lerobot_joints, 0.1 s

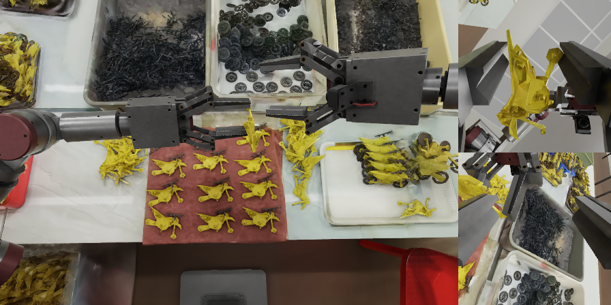R joints 13 42 8 -77 123 51 -81, 510 -97 430, 30 81 -50, 71 16 69, 60. L joints 23 80 -48 -58 -112 44 -71, 502 -61 344, 8 -99 -8, 65 -1 76, 43. Camera 282 -30 820, 31 -1 -95, -2 -100 0
{"right_j1.pos": 12.7, "right_j2.pos": 41.7, "right_j3.pos": 8.0, "right_j4.pos": -77.4, "right_j5.pos": 123.2, "right_j6.pos": 50.7, "right_j7.pos": -80.9, "right_grip.pos": 73, "left_j1.pos": 23.2, "left_j2.pos": 80.4, "left_j3.pos": -48.4, "left_j4.pos": -58.1, "left_j5.pos": -111.8, "left_j6.pos": 43.6, "left_j7.pos": -70.8, "left_grip.pos": 52}

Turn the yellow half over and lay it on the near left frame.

{"right_j1.pos": 12.7, "right_j2.pos": 41.7, "right_j3.pos": 8.0, "right_j4.pos": -77.4, "right_j5.pos": 123.2, "right_j6.pos": 50.7, "right_j7.pos": -80.9, "right_grip.pos": 73, "left_j1.pos": 23.2, "left_j2.pos": 81.1, "left_j3.pos": -50.8, "left_j4.pos": -55.2, "left_j5.pos": -116.8, "left_j6.pos": 39.0, "left_j7.pos": -74.1, "left_grip.pos": 40}
